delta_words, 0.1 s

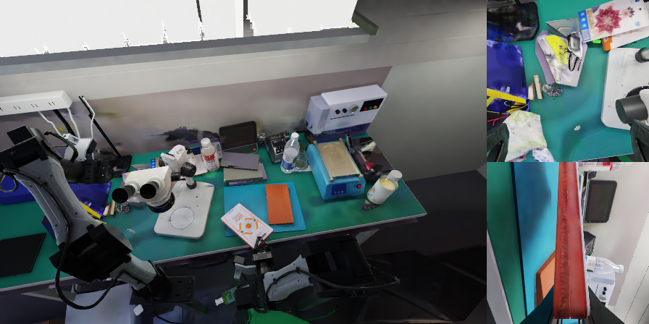R 41 790 260, -12 20 97, -10 -98 19, 15. L -471 546 389, -4 87 49, 100 2 4, 98. Camera 862, -2 78 62, 100 2 0

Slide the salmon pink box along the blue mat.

R right 15 up 2 near 1 tipaway 5 cw 2 tipright 2 close 15 L right 0 open 1
